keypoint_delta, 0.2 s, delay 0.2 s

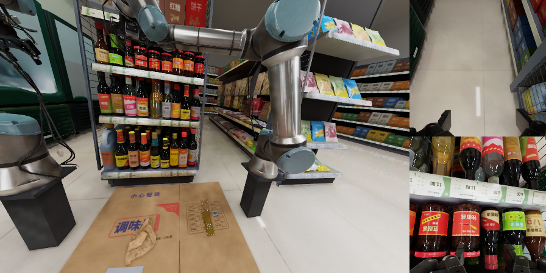R -368 -218 658, -46 32 83, -87 0 -49, 56. L -896 -76 657, -10 88 47, 98 0 21, 88. Camera 641, 3 31 95, 99 -10 0

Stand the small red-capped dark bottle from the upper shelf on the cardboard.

R489467516492493502487493491
